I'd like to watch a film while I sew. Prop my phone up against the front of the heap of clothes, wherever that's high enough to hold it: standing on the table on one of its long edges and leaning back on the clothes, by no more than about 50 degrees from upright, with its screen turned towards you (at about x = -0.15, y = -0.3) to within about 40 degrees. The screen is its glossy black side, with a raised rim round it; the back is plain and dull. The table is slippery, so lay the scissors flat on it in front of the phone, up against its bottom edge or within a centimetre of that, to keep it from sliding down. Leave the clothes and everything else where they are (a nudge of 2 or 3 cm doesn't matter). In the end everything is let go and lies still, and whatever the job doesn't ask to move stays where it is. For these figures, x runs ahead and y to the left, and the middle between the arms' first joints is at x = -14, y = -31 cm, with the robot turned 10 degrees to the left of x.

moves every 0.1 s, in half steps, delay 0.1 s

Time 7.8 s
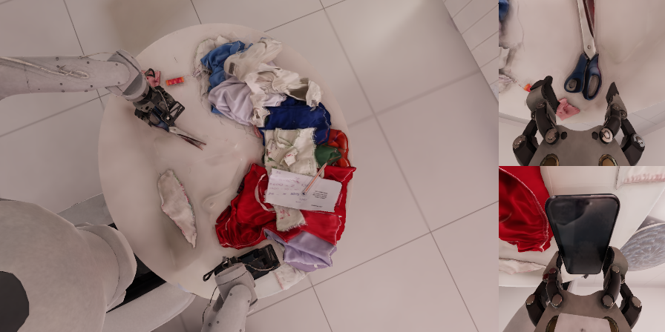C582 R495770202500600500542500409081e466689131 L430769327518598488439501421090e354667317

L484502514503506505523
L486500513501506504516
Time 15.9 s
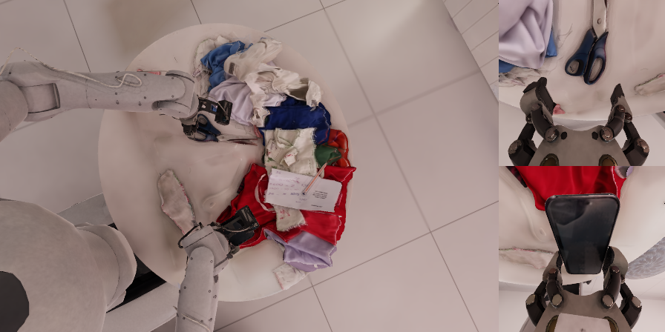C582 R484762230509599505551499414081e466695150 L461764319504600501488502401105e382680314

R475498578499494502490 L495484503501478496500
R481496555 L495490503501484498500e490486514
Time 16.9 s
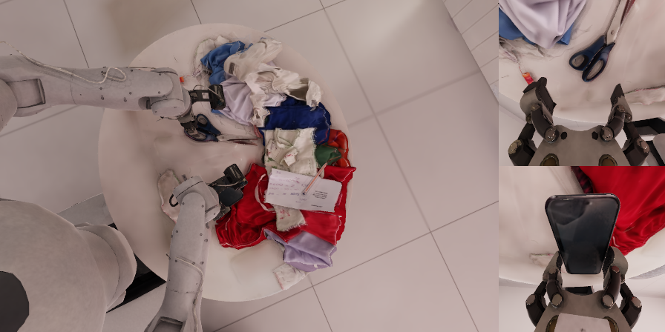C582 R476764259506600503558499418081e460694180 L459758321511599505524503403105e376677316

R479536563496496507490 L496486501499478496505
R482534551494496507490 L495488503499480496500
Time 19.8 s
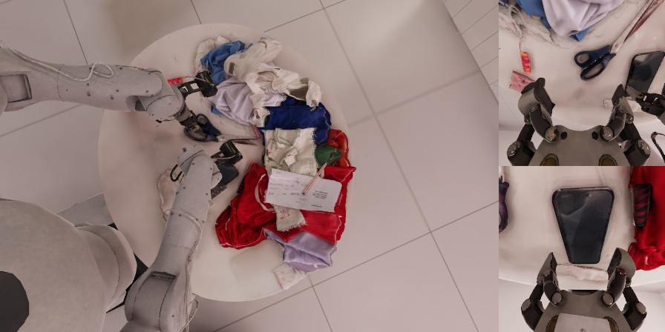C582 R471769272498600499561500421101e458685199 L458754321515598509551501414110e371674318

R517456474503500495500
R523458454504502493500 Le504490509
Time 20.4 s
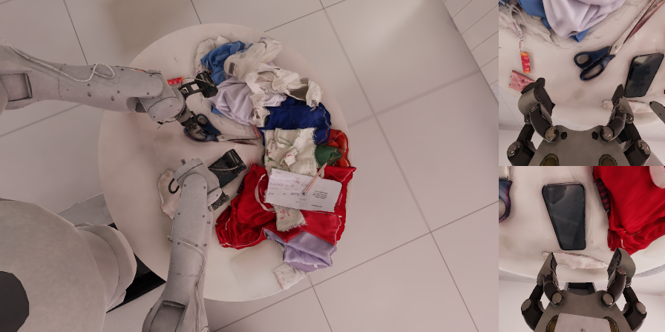C582 R476759261504600503559500420101e466691181 L460754318515598511553501415110e373675318

R527492429504504493500 L521508429501498498500
R530488427505502491500 L521508431501496498500
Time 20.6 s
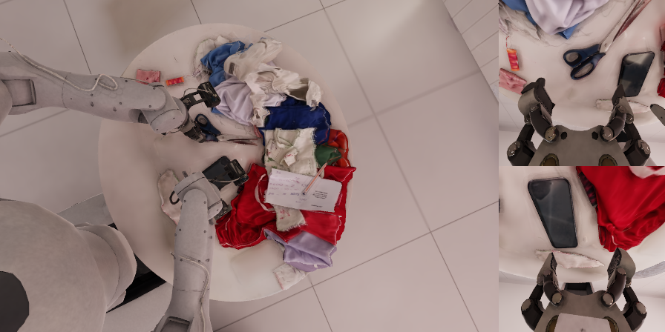C582 R478758254506600505558500419101e469692173 L462755312516598512554502416110e375677316

R527490429505504491500 L521508429499498498500
R525492428505504491500 L521508431501496496500e518532463
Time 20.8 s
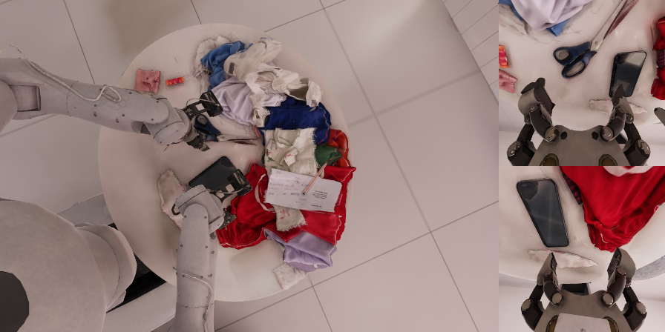C582 R481757248509599506557500418101e471693166 L464756305517598512556501417110e377680313

R526490426505504491500 L519508429e518534457
R527488429504504493500 L516512426498496499500
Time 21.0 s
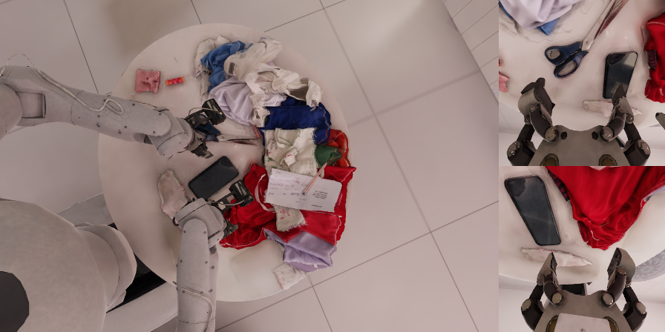C582 R483756241512599508556500417101e471693158 L466756299518597514557501418110e379683310

R527488429504504493500 L517512430499496498500
R527490431504504493500e480500426 L518512432501498498500
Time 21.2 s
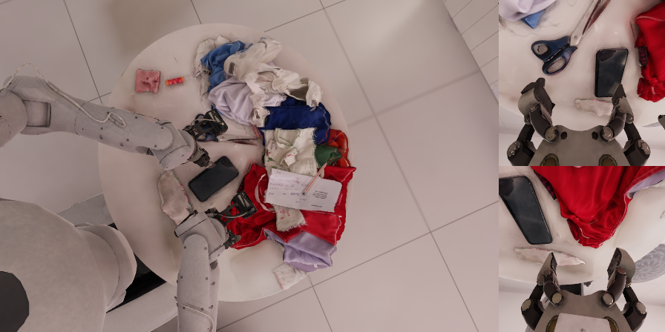C582 R485754234514599510555500417101e471692150 L468757292518597514559501419110e381686306

R524492434502504492500e475500431 L517510438501498498500e517528451
R514494456501504496500 L511506459e507526452
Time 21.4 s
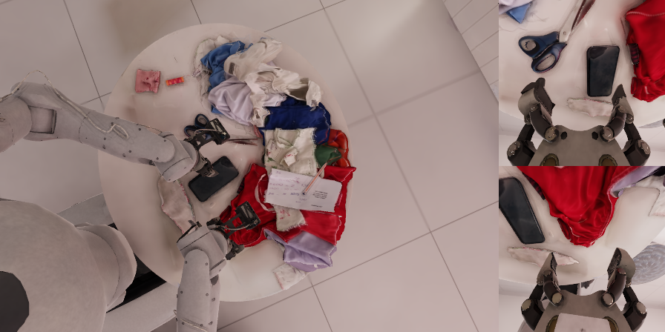C582 R488754228517598511554500416101e469692144 L471757286520597516559501419110e383688302

R512494464503502497500 L504508464498496501500
R513494466503502495500 L504510468
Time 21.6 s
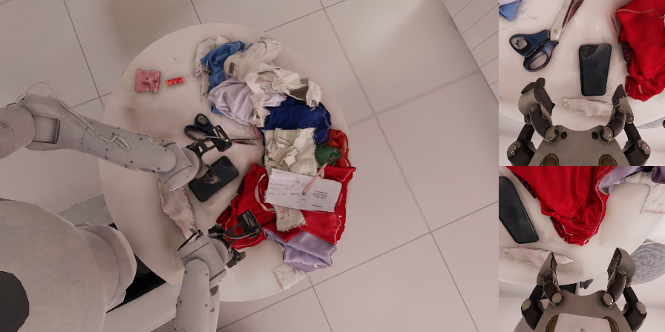C582 R489753225518598512553500415101e468692140 L471758283520597516560501420110e384690298

R512496464 L505508464500500500500
R509496473501502498500e478502475 L505506472e497518456
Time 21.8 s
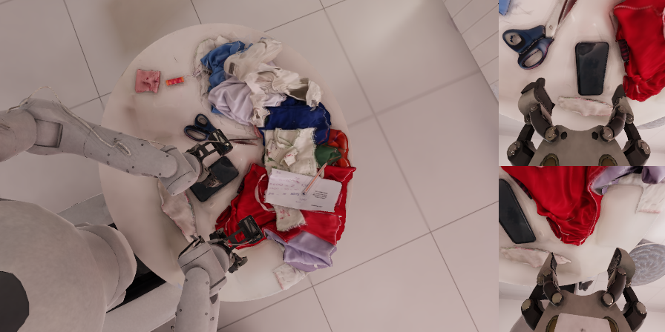C582 R490753222519597512553500415101e467691137 L472758280519597515561501420110e384691295

R510494480e476504481 L506504479e493520448
R503496482502502499500 L498508477498496501500
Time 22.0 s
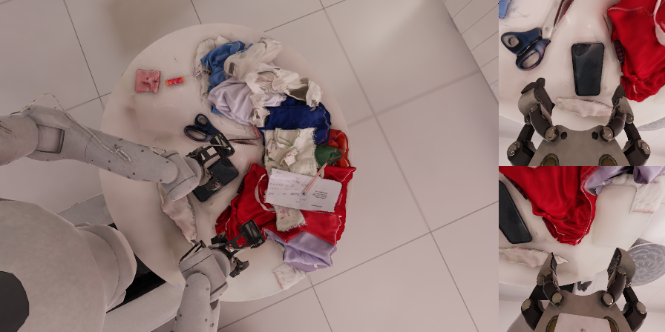C582 R491752220520597512552500415101e465691135 L473758278520597516560501420110e384693291

R504496485 L498508483
R507498483 L500506484
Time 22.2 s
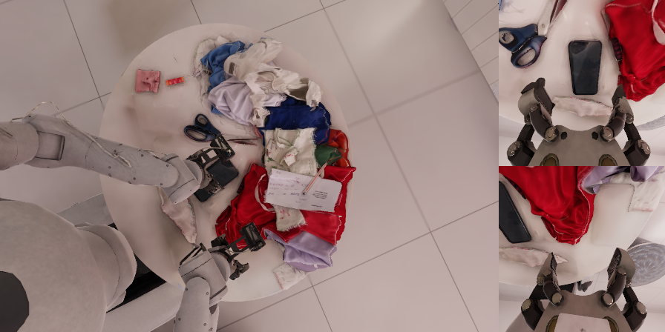C582 R491752218520597513552500415101e464691133 L473758277520597516561501421110e384694289

R508498486501502498500 L500506484e493512455
R508496486e482502489 L500506484e490514444
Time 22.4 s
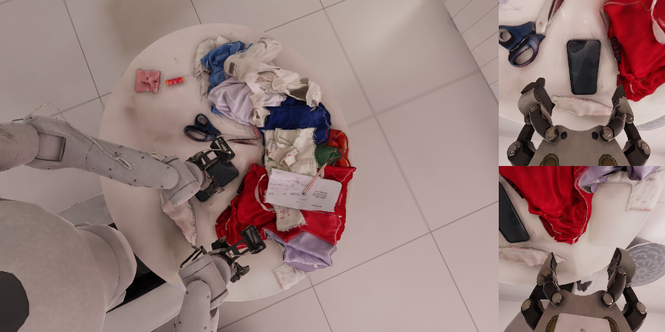C582 R492752217521597513552500414101e463691132 L474758276521596517560501420110e384695285

R503498490e483504493 L494508484
L496506493
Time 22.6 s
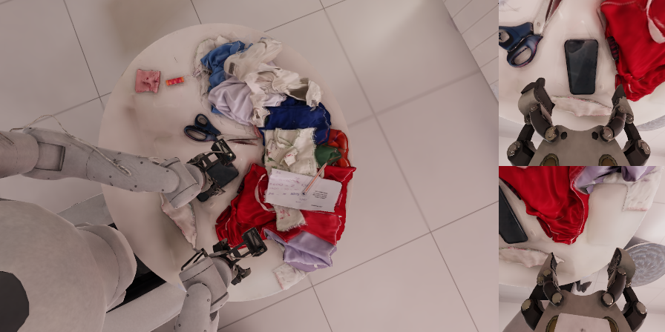C582 R492752215521597513551500414101e462691131 L474759274520597516561501421110e384696281

L499504498
R501496502 L499504498
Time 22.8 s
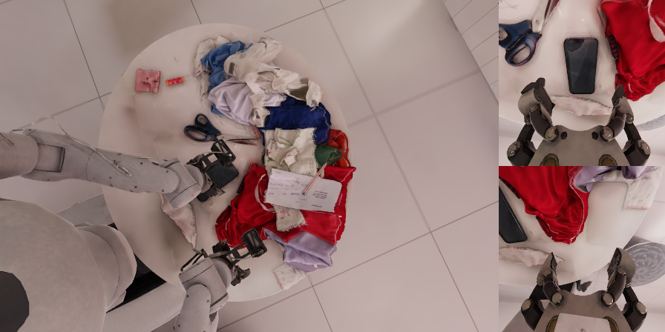C582 R492752215521597512551500414101e461691131 L474759274520597516561501421110e384696281

R501496502 L499504496
L499504496
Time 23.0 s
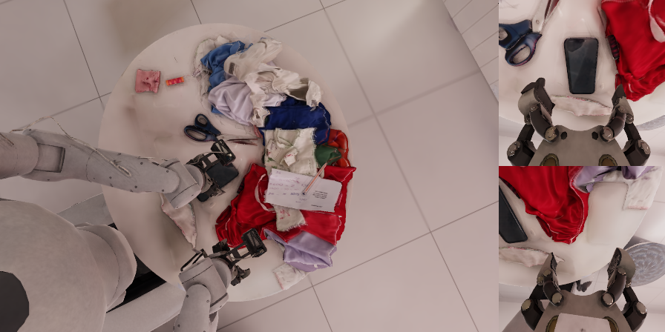C582 R492752216521597513551500414101e461691131 L474759274520597516561501421110e384696281

hold
hold
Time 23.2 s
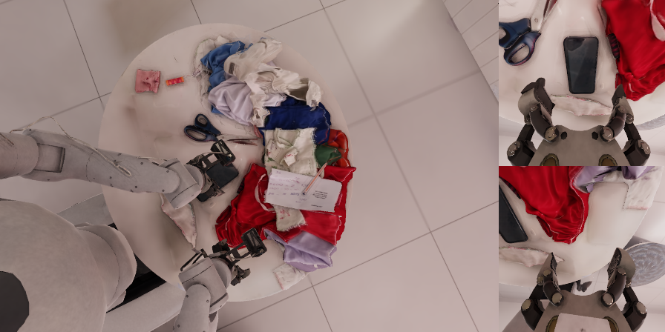C582 R492752216521597513551500414101e461691131 L473759274520597516561501421110e384696281

hold
hold
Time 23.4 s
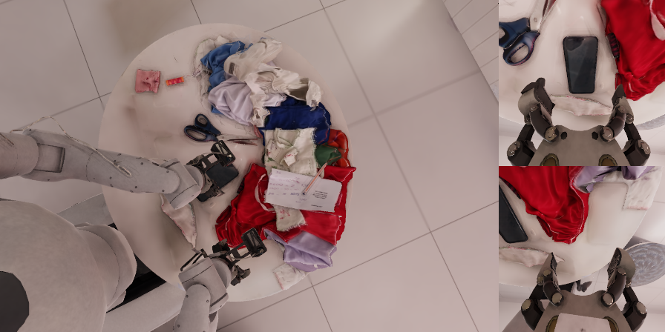C582 R492751216521597513551500414101e461691131 L473759274520597516561501421110e384696281

hold
L499526502491498510500
L497554503484498521500
L499564510481498524500
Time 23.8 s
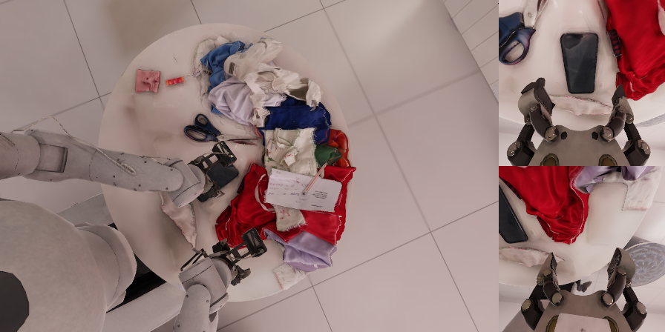C582 R492751216521597513551500414101e461691131 L473765274513599510561501421110e387696281

L500560508482498522500e551500480
L502536509490498516500e534500480
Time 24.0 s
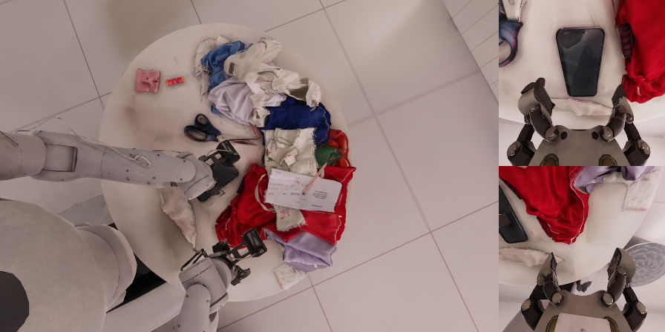C582 R492751216521597513551500414101e461691131 L473771275505600504561500421110e391696279

L500530500494498509500
L502532501
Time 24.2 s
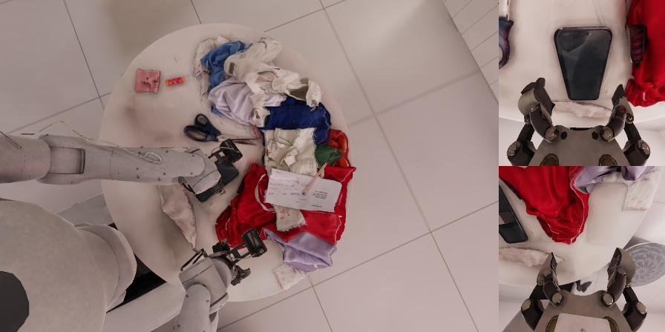C582 R492751216521597513551500414101e461691131 L473774275502600502561501421110e394696278

L499532502497500503500
L500522500
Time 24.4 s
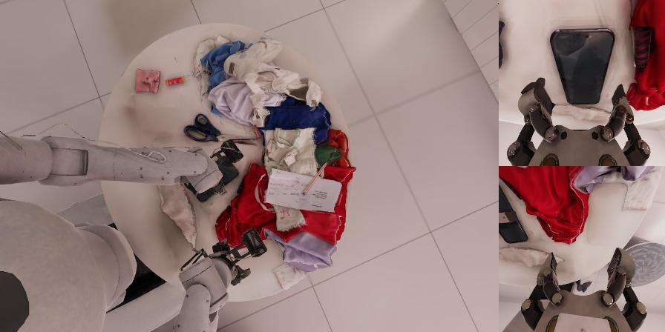C582 R492751216521597513551500414101e461691131 L472778275500600501561501421110e395695277

L504516501
L501510498500500500460
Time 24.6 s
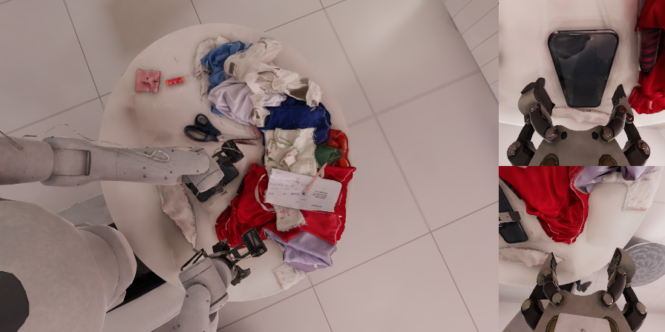C582 R492751216521597513551500414101e461691131 L473779275500600501561501421110e396695277

L500502500499500502460
L502498499498500499460
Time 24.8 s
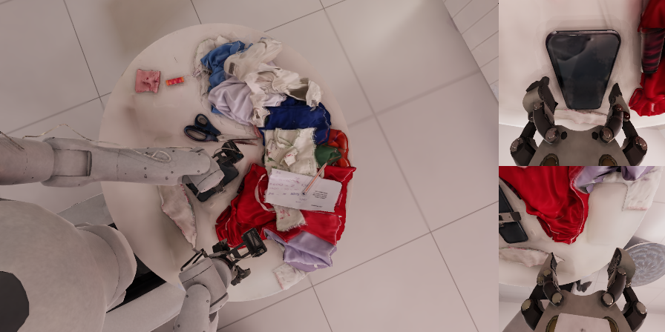C582 R492751216521597513551500414101e461691131 L473779275500600501561501421081e397695276

L500500500500500500460
L500500500500498500460
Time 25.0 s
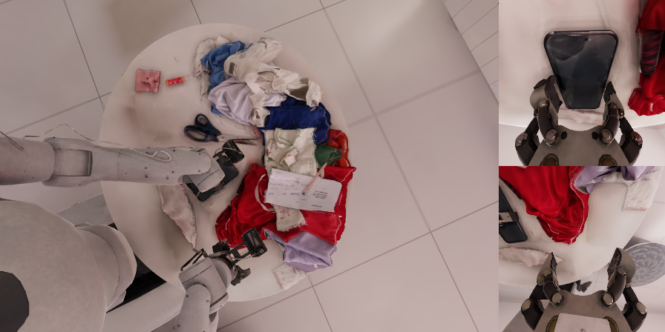C582 R492751216521597513551500414101e461691131 L473779275500600501561501421081e397695277

L498500499500500500460
L499492498
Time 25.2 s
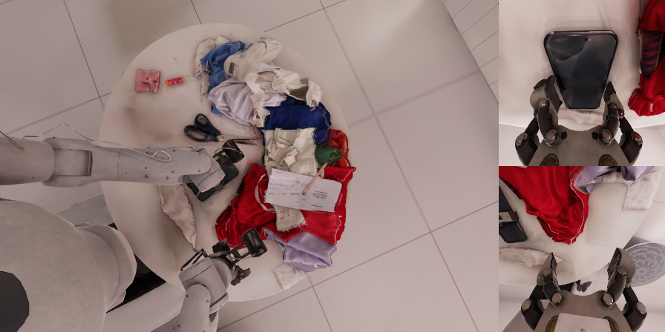C582 R492751216521597513551500414101e461691131 L473779275500600501561501421081e397695276

L501484498
L502480501
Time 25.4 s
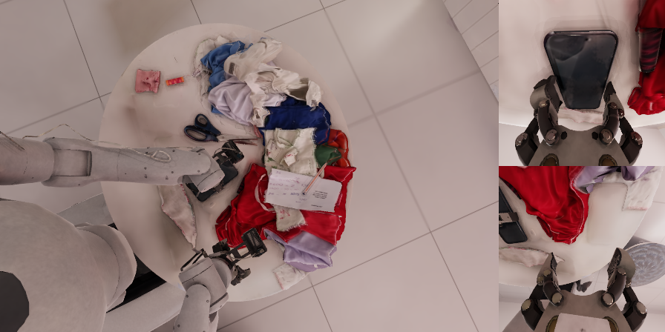C582 R492751216521597513551500414101e461691131 L473778275500600500561500421081e396695277

L499480502
L499486502
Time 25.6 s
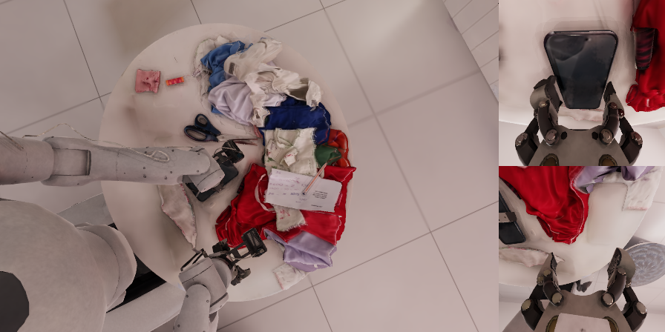C582 R492751216521597513551500414101e461691131 L473776275500600500561500421081e396695277

L499494502
hold
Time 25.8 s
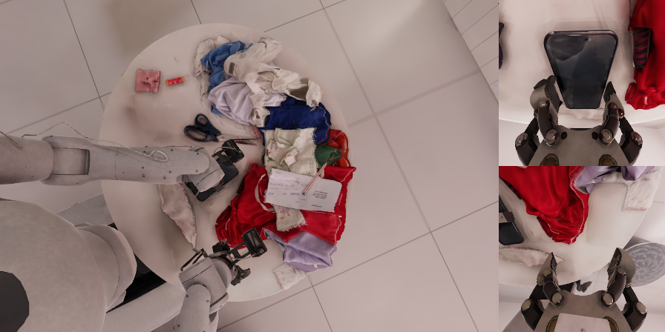C582 R492751216521597513551500414101e461691131 L473775275500600500561500421081e396695277

hold
L502476523510510501490
L506454547520522501490
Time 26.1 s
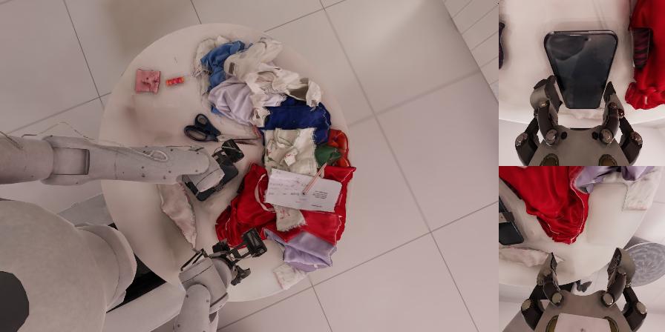C582 R492751216521597513551500414101e461691131 L472774276499600503559503419081e396695279

L516452558525528498490
L516460556525530498490
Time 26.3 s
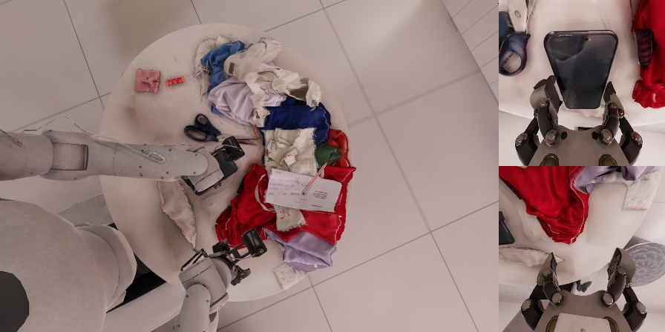C582 R492751216521597513551500414101e461691131 L473769282500599512551510415081e396694283

L509472550525530500490
L512478549525528500490
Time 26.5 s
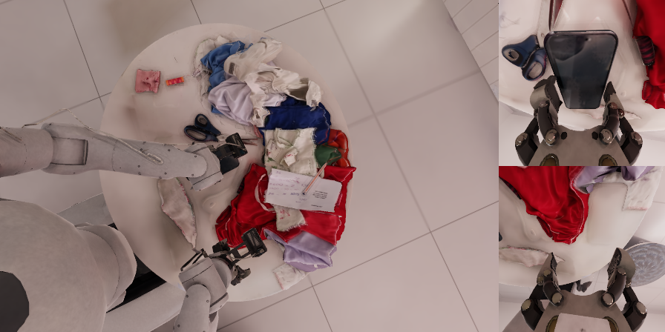C582 R492751216521597513551500414101e461691131 L474767287501598520542518411081e396694286

L510484546524528502490
L509486544525528500490
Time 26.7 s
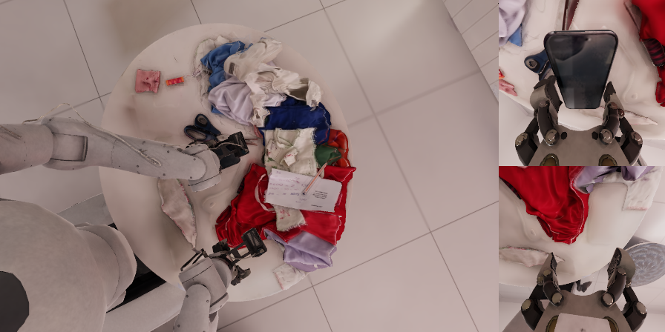C582 R492751216521597513551500414101e461691131 L475765292502596528532526409081e396693289

L509488544525530500490
L509490544525530500490e499488533
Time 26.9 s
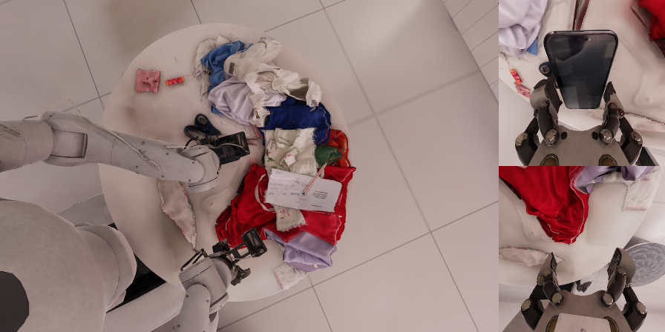C582 R492751216521597513551500414101e461691131 L475764296505593536523534409081e396692291

L511490544525528500490e499488533
L512488547525528500490
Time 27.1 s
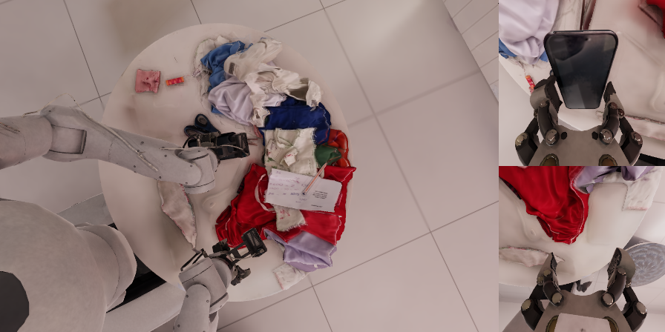C582 R492751216521597513551500414101e461691131 L476764300509590543513542410081e396691294

L511488544525530500490
L511488544525530500490
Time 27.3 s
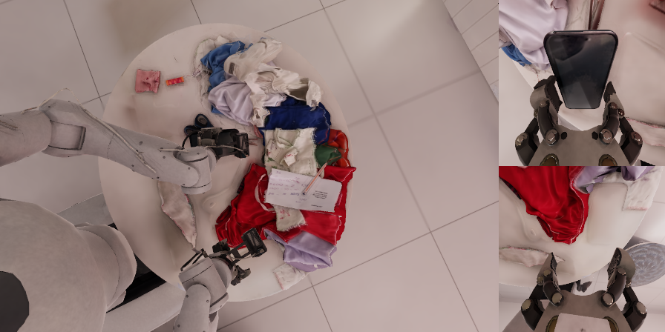C582 R492751216521597513551500414101e461691131 L476763305513586550504550413081e395690297

L509490542525528500490
L509490544525528500490
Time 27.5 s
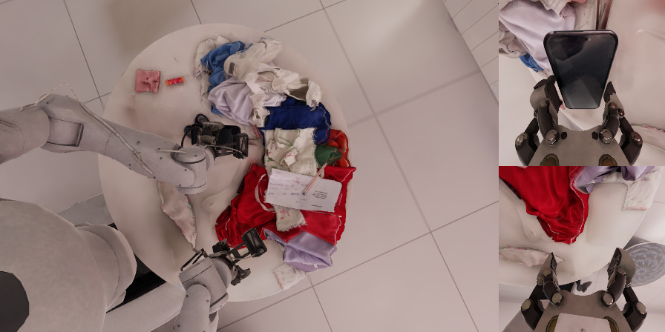C582 R492751216521597513551500414101e461691131 L477762309518581555495557418081e394689299

L509490544525530500490
L509490544525528500490
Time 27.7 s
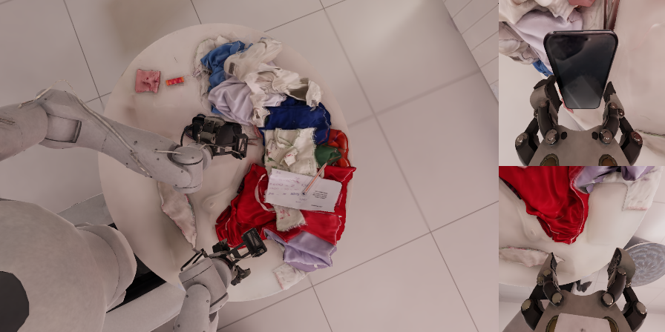C582 R492751216521597513551500414101e461691131 L478761313524576560487564424081e393688302

L510490540522526502490e484494514
L508492533518522501490e483496510
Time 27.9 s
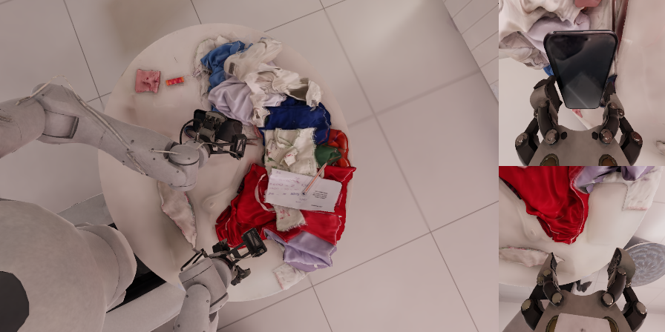C582 R492751216521597513551500414101e461691131 L479760317530571563479570432081e391687303

L500496529515516500490
L499498518508510502490
